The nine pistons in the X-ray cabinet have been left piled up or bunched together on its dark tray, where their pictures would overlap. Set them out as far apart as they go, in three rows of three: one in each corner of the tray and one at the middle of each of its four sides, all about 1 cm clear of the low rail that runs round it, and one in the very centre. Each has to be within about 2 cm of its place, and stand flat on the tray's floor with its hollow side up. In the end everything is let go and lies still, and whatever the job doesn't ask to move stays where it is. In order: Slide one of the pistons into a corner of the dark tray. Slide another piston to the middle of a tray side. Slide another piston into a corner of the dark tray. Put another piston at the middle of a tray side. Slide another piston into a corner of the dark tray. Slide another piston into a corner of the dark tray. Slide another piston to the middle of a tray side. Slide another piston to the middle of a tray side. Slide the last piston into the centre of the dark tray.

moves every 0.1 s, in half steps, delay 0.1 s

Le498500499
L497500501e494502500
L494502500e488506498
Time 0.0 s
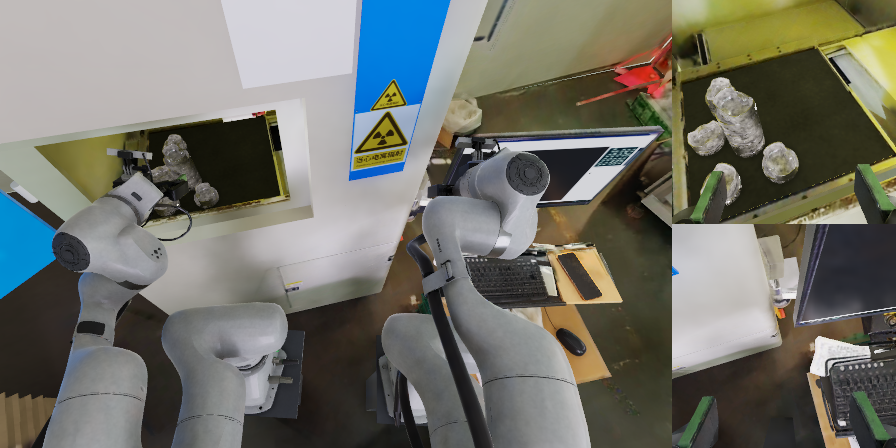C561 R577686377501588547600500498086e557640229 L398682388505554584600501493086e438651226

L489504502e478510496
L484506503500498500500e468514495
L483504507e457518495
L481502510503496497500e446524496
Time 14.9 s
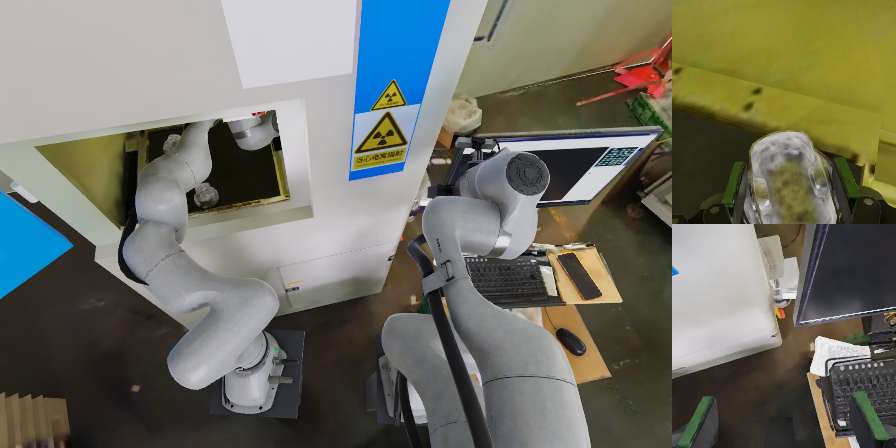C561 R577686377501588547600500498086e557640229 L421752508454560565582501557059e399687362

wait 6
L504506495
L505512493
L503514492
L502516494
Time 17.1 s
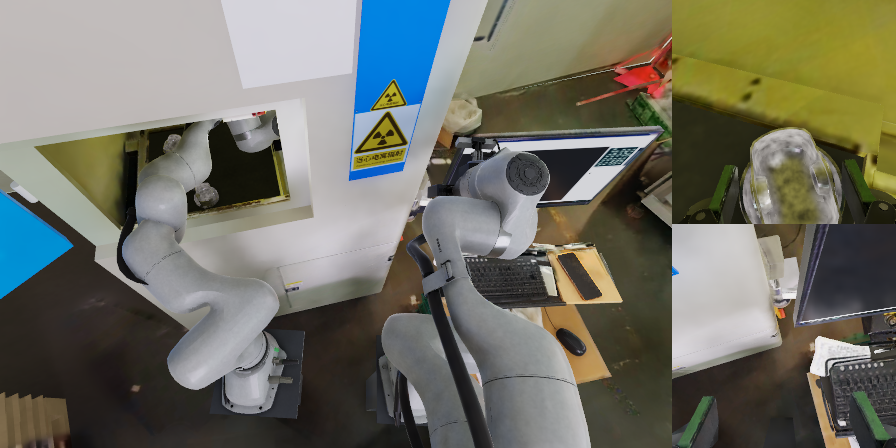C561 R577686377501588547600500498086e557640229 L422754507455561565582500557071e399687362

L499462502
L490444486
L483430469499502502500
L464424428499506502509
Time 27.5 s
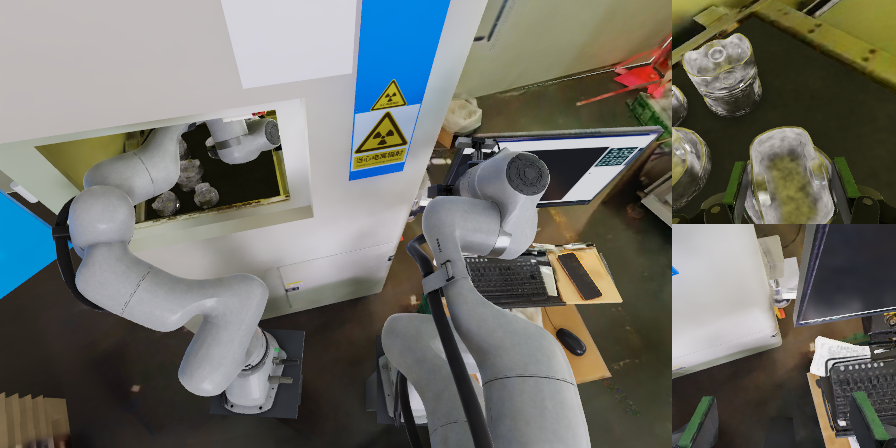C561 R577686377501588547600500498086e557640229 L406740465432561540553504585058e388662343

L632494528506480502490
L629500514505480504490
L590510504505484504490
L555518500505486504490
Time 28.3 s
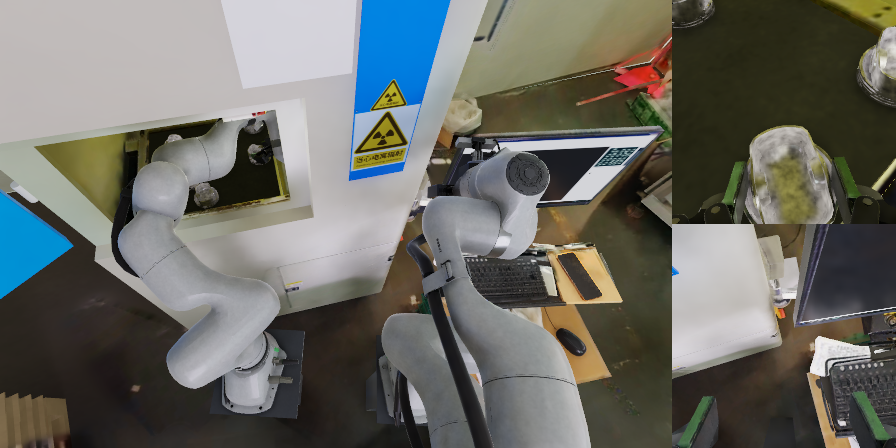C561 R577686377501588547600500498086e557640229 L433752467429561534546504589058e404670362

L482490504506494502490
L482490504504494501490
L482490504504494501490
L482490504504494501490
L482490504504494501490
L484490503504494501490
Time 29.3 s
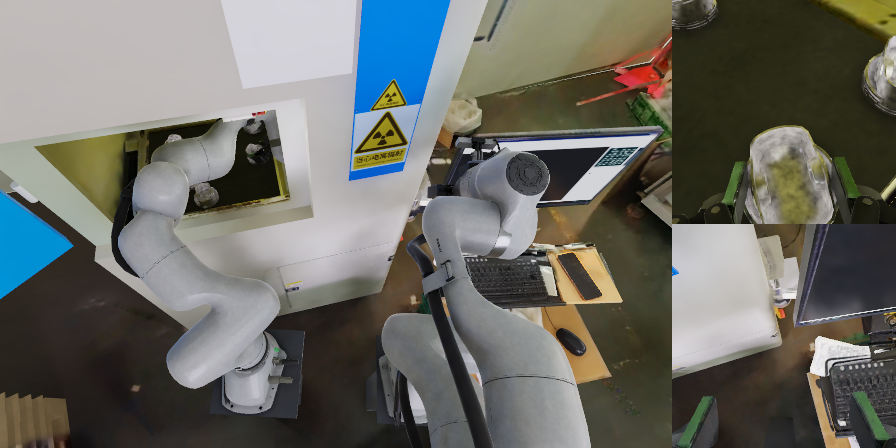C561 R577686377501588547600500498086e557640229 L431752467428560534544503590058e404671362

L494490500
L494490500
L496490499
L498490499
L500490500
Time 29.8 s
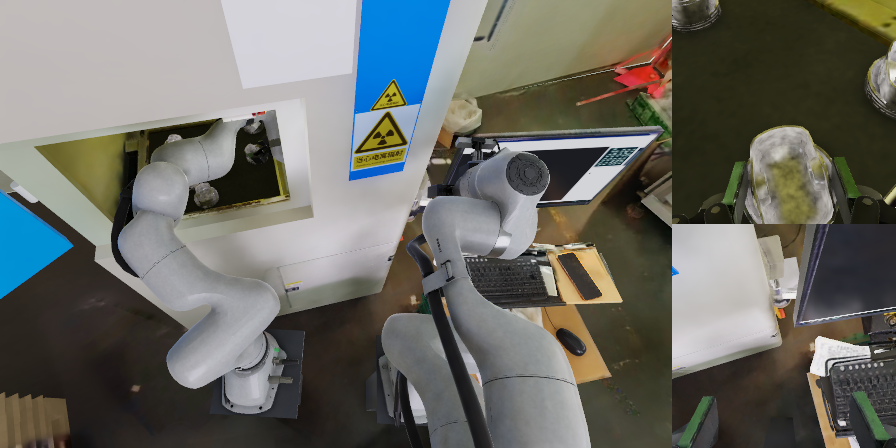C561 R577686377501588547600500498086e557640229 L430752467427560533543503590058e404671362

L502490501
L504490499
L504490499
L504490499
L509494499
L511500500
L509504499
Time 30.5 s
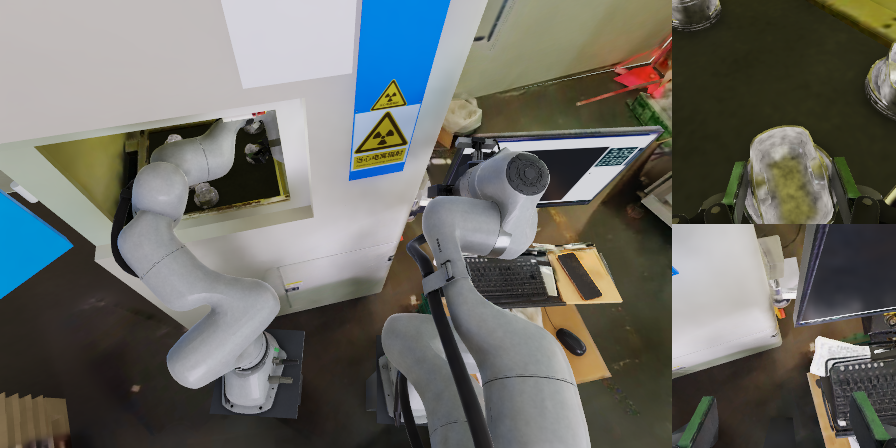C561 R577686377501588547600500498086e557640229 L430752467427560533543502590058e404671362

L506506500
L506506500499500502514
L506506500499500502512
L506506500500500500512
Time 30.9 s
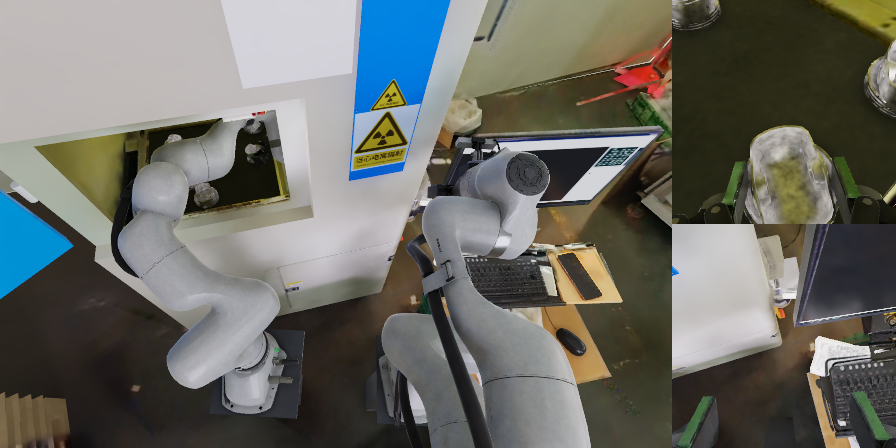C561 R577686377501588547600500498086e557640229 L431752467427560534544502590061e404671362

L506506500500500500507
L506506500
L506506500
L504504501
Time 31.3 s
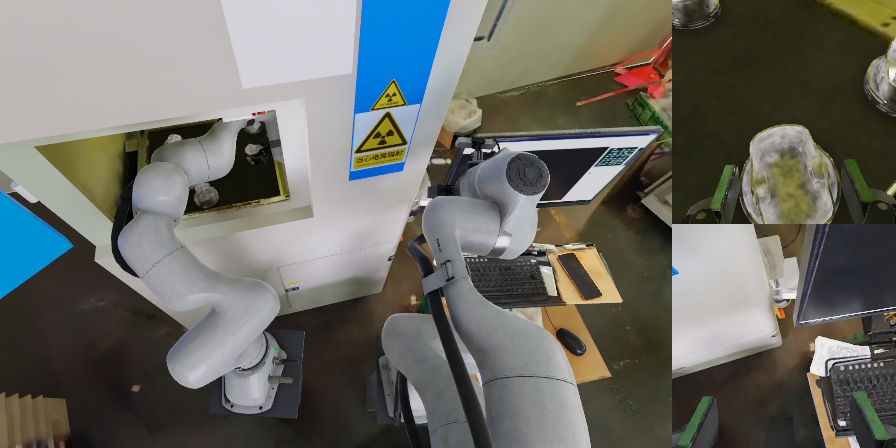C561 R577686377501588547600500498086e557640229 L431752467427560534544502590071e404671362

hold
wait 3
L497482503
L497464503
L481452487498494495500
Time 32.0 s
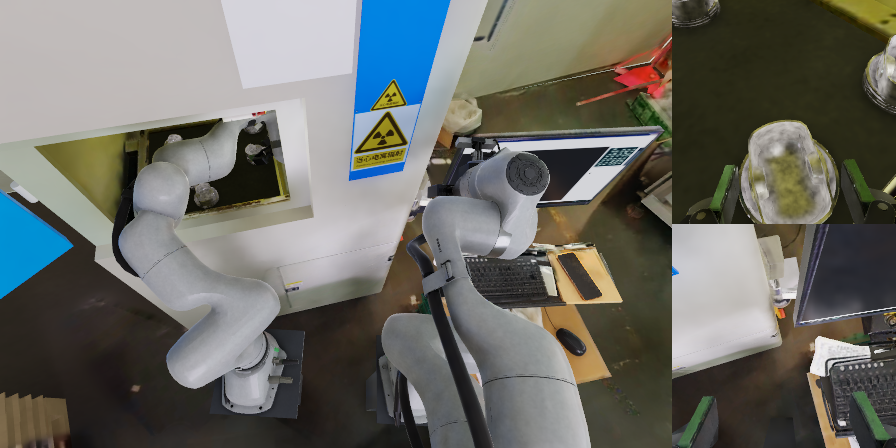C561 R577686377501588547600500498086e557640229 L432752467427560534543502590071e404671362

L466444469496490488500
L431454431490480473460
L399466396487474459460
L376476369485468452460
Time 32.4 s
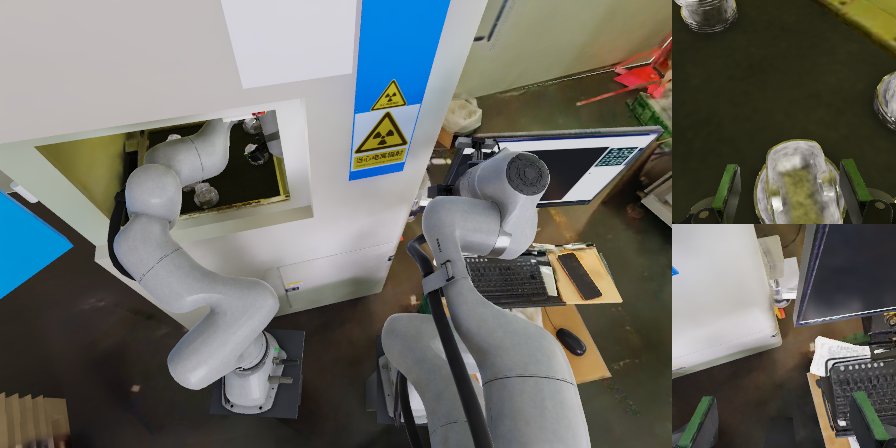C561 R577686377501588547600500498086e557640229 L427746464429565528537500593064e399670358

L368482356485466446466
L378488353486466442475
L389492357489468441484
L414500376490474445493
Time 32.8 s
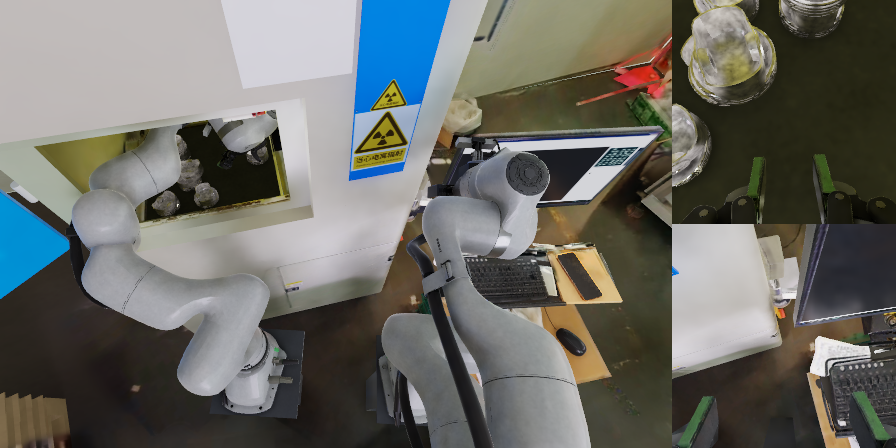C561 R577686377501588547600500498086e557640229 L404743445442581508516501599029e382667340

L437508395492480451500
L477520433496490463500
L506526464499498474500
L526524486500504483500
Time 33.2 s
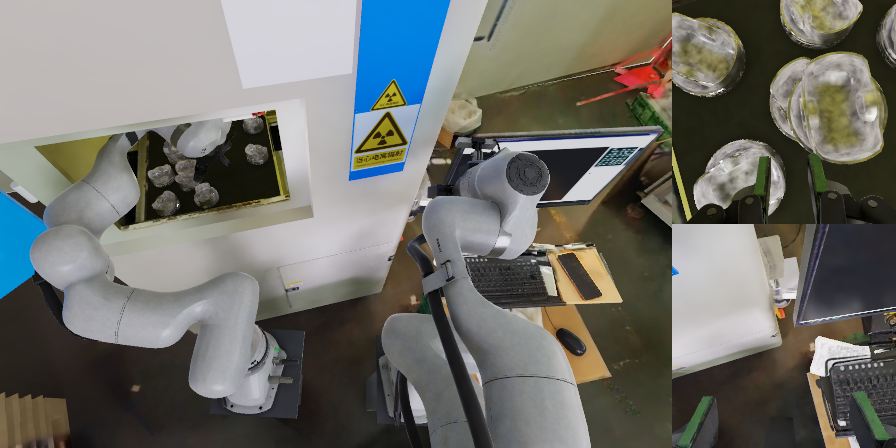C561 R577686377501588547600500498086e557640229 L389744429459591498500503600026e372670322

L536516496500508487500
L532508499501508492500
L525504500501506492500
L521502501500506494500
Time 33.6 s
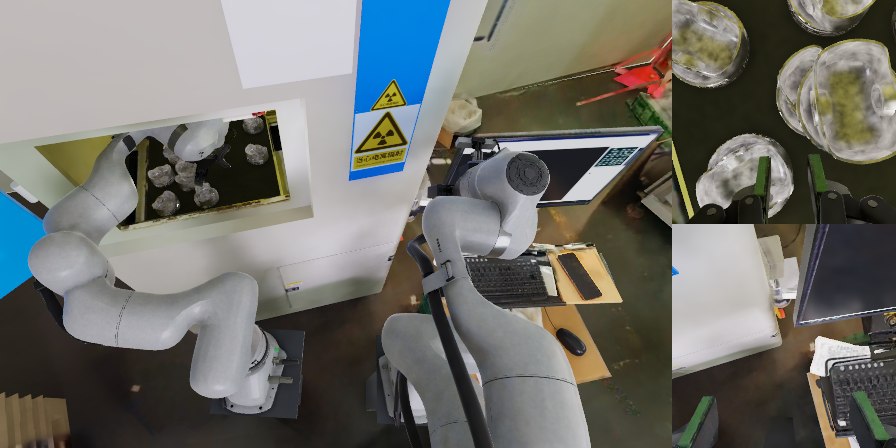C561 R577686377501588547600500498086e557640229 L391746428461592498501503600026e371672321

L519500500500506494500
L517500500500506494500
L515500499500504494500
L510500497499504496500
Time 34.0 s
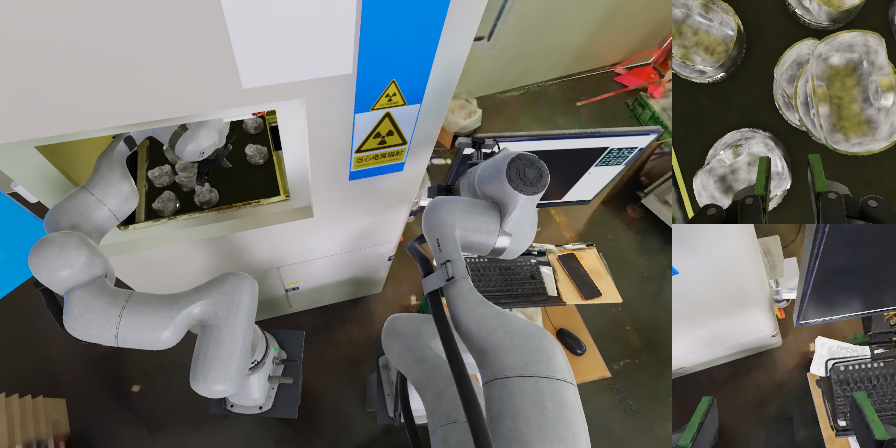C561 R577686377501588547600500498086e557640229 L393746429463593499503503600026e371672321

L503498497
L499498496
L497498497
L495496496
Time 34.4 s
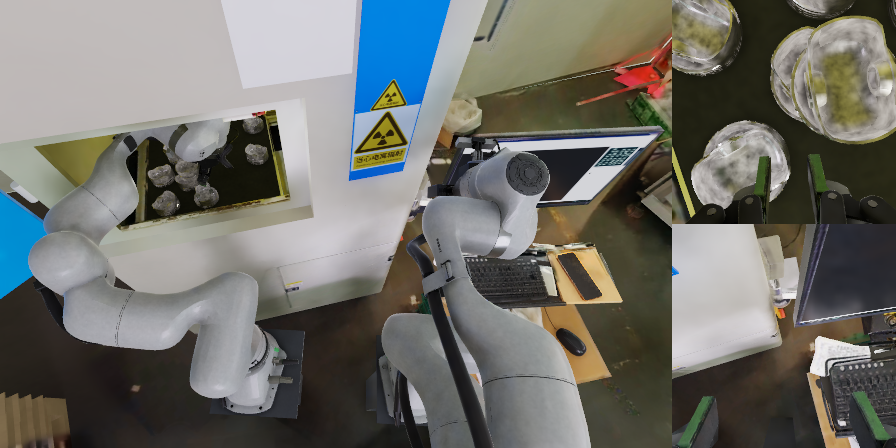C561 R577686377501588547600500498086e557640229 L394746429465593499504503600026e371672321

L497496497
L497496497
hold
hold
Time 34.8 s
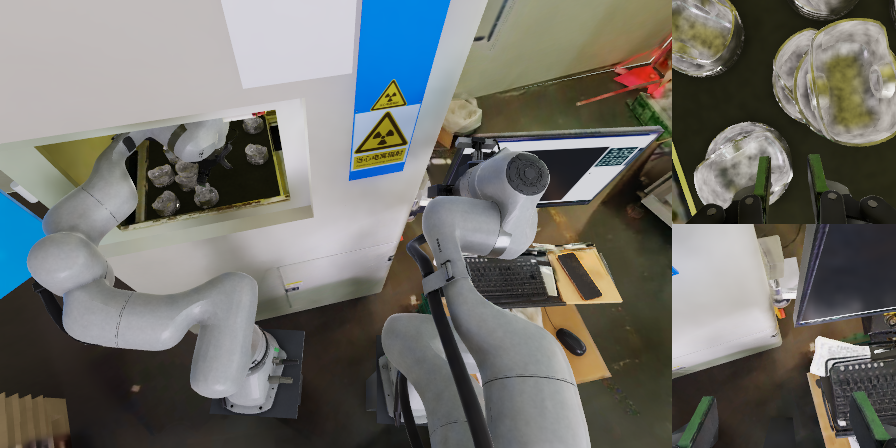C561 R577686377501588547600500498086e557640229 L393746428465594499504503600026e371672320

hold
hold
hold
hold
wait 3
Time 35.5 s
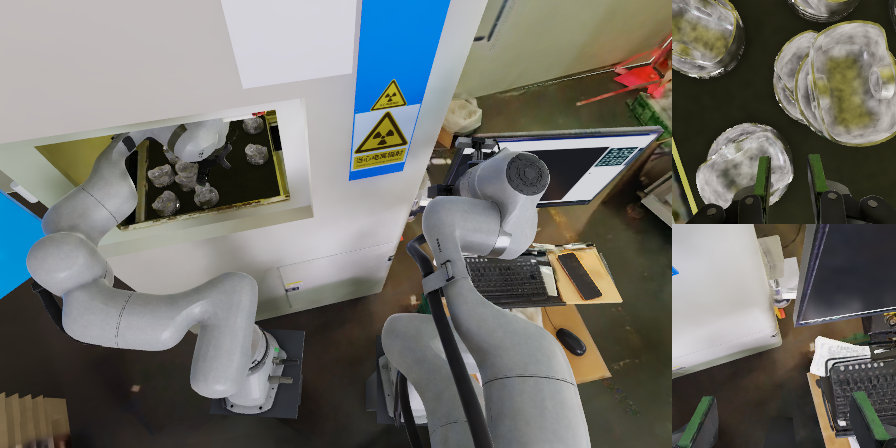C561 R577686377501588547600500498086e557640229 L393746428464593499504503600026e371672320

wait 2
L500510500
L500518500
L498526499
L496534501
L493536502
L492536504
L494528506
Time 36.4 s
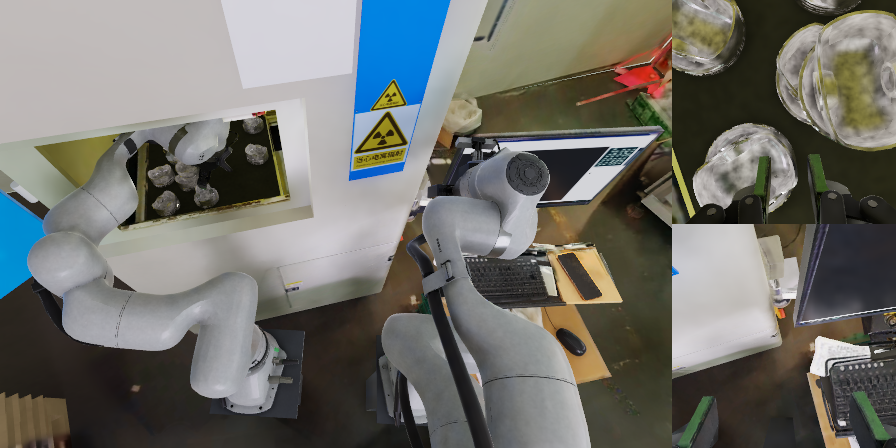C561 R577686377501588547600500498086e557640229 L393750427465594497504504600026e371672320

L494520506
L495514509
L497508509
L497508509
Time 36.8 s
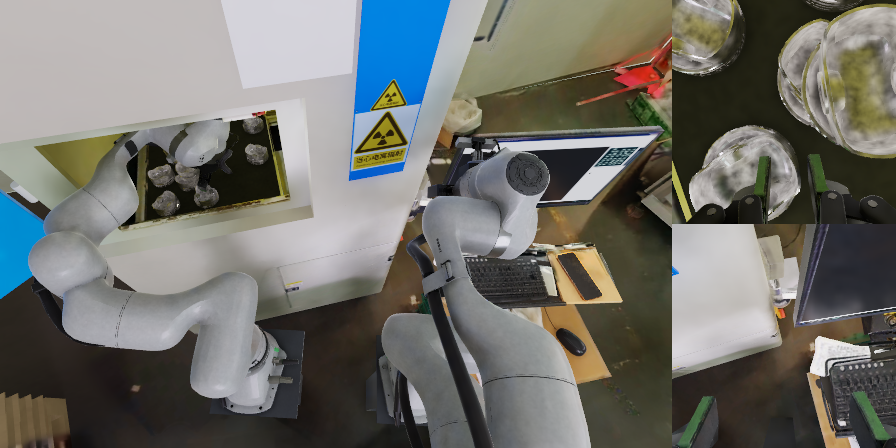C561 R577686377501588547600500498086e557640229 L393751427465594497504505600026e370673320

L497508509
L500508506504500501475
L502508505503500499475
L503506503503498499477
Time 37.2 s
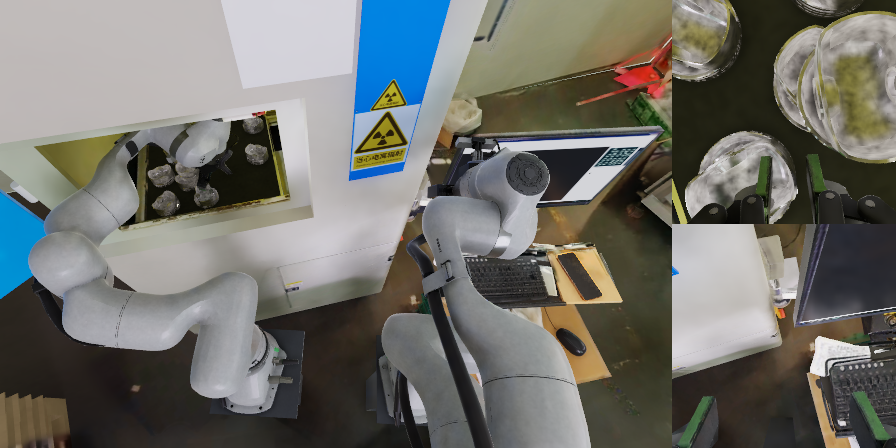C561 R577686377501588547600500498086e557640229 L392751428464593499505503600019e370673320

L504504501501498498486
L502504501501498498494
L503502499501500498495
L503502499501500498495
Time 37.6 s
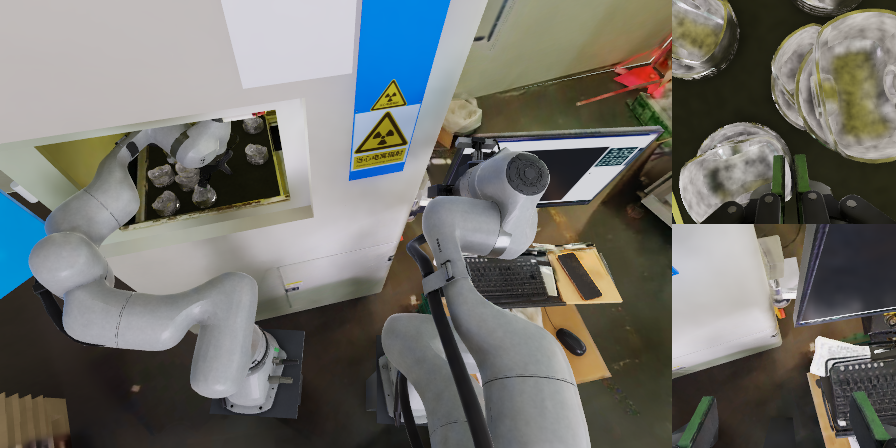C561 R577686377501588547600500498086e557640229 L392752428464593499504503600006e370673320

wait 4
L502494501
L502484501
L522474504498498499495
L540462508
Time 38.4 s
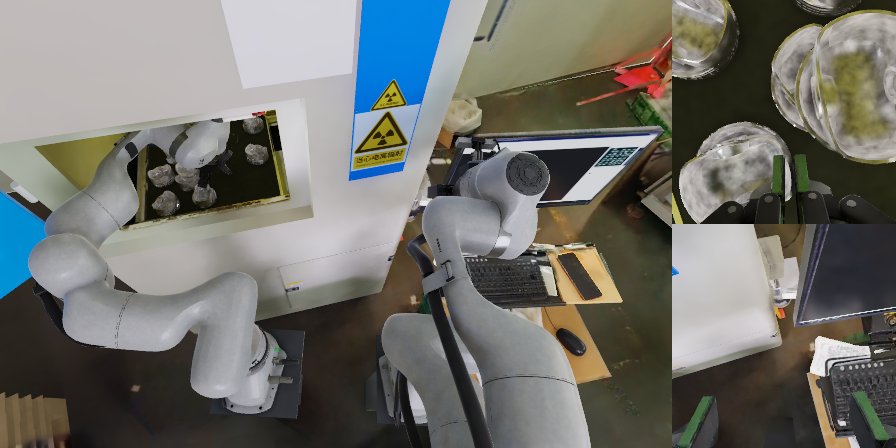C561 R577686377501588547600500498086e557640229 L392752428465594500504502600006e370674320

L585462513497494501495
L621464517496490505495
L651466522494486506495
L665468524493486508495
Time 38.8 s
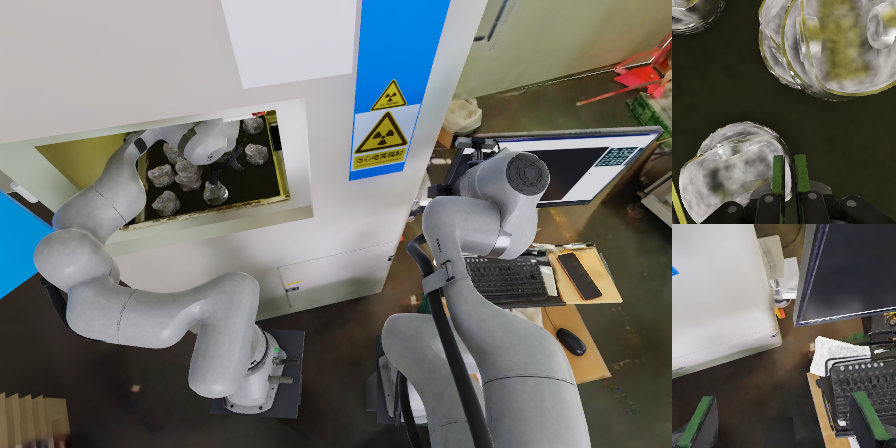C561 R577686377501588547600500498086e557640229 L408750431467595501501500600006e373675328

L662468527493484508495
L655466529493482508495e594452618
L621470524493484508495e589454597
L591476519494486511495
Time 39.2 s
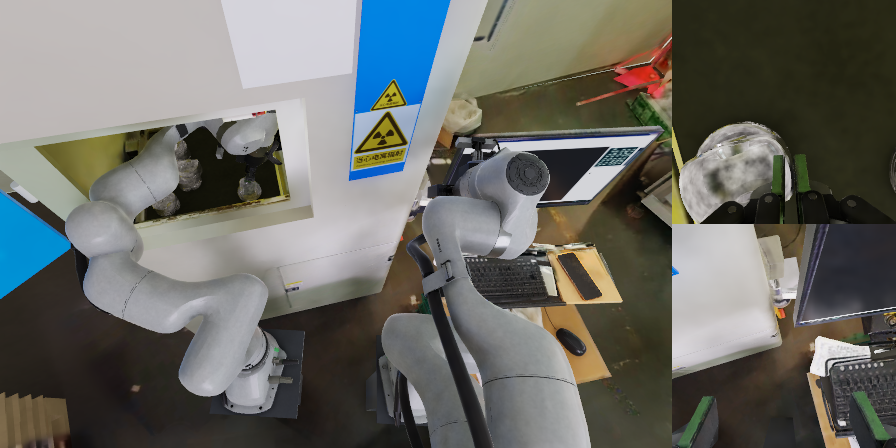C561 R577686377501588547600500498086e557640229 L432750434468595498496500600006e381675341

L542482513494490511495
L508486507494492511495
L488484504495494509495
L483484500495494507495
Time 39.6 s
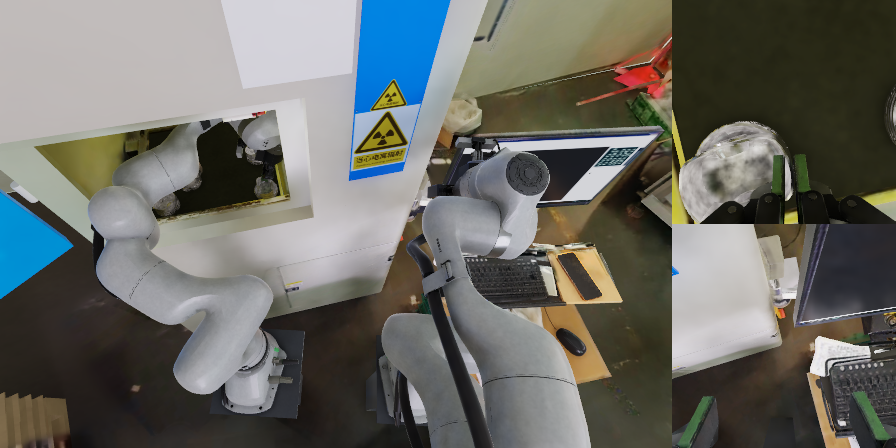C561 R577686377501588547600500498086e557640229 L443752436467594496493501600006e387675350

L485484501497496509495
L485484501497496509495
L485484501497496509495
L485484501497496509495
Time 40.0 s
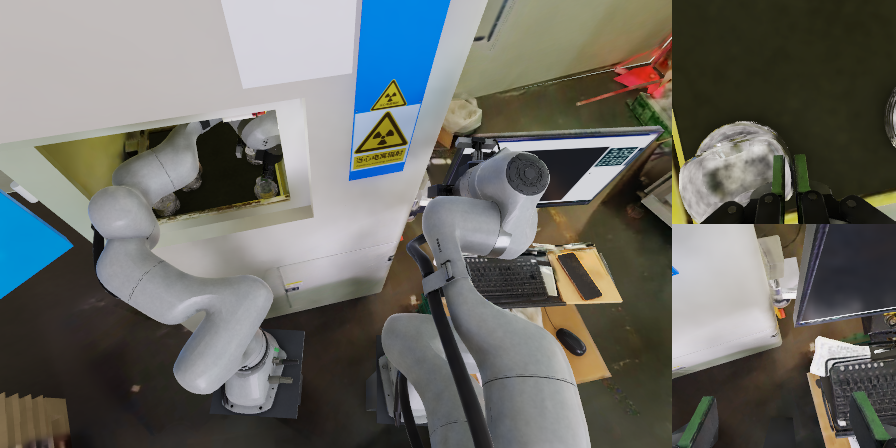C561 R577686377501588547600500498086e557640229 L442752436468595496492502600006e387675350

L485484499497498509495
L487484500497498508495
L491484501500500506495
L491484501
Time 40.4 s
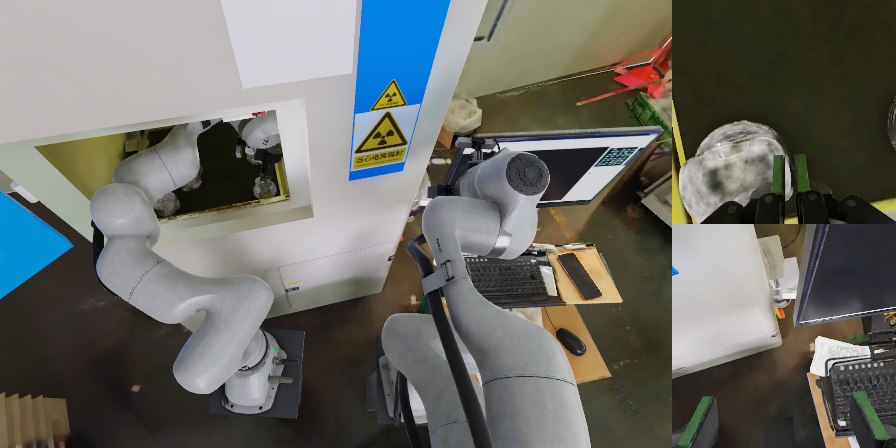C561 R577686377501588547600500498086e557640229 L441752436466594494490503599006e388673350

L493484502
L497484503
L501484504
L502488505
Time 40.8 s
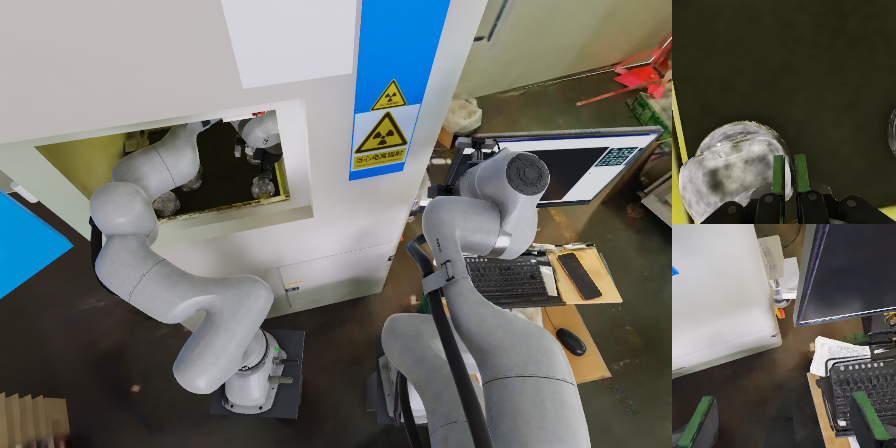C561 R577686377501588547600500498086e557640229 L440750436464593494490503599005e389671350

L505494504
L505500504
L504502501
L502504501
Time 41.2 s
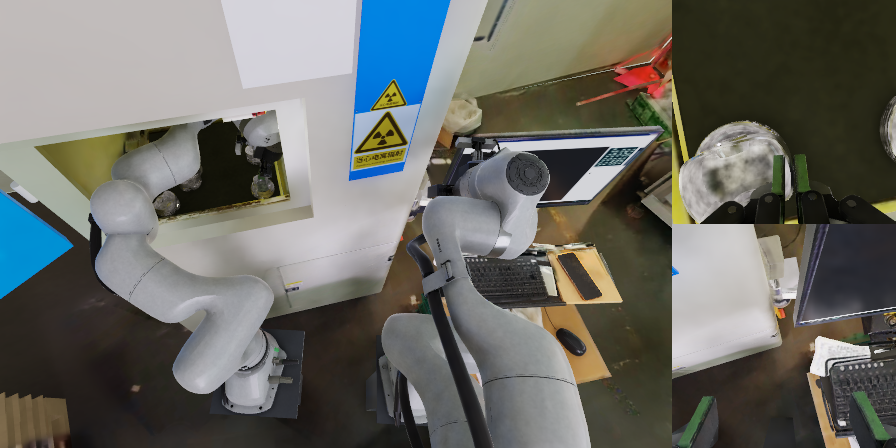C561 R577686377501588547600500498086e557640229 L440749436463593494491502600005e390670350

L502504501
L502504501
L503504499
L501504498
L501504498
L501504498
L501504498
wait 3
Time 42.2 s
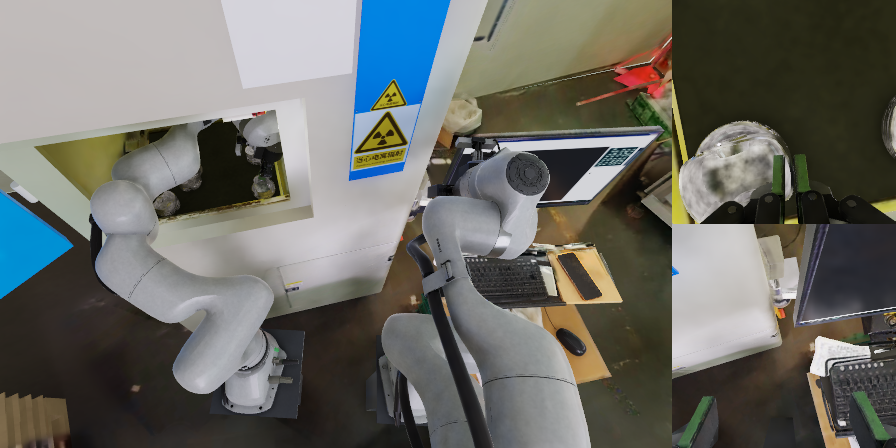C561 R577686377501588547600500498086e557640229 L441750436464593494490503599005e390670350

hold
hold
L501496503
hold
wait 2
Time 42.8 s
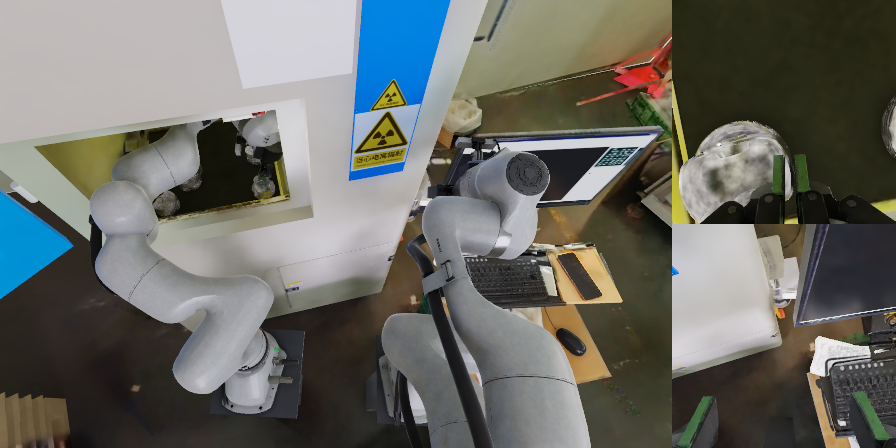C561 R577686377501588547600500498086e557640229 L441750436465593494490503600005e389671350

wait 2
L502506501
L503512503
L503514503
L503516503
L503516503499500502517
L502514505501500503517
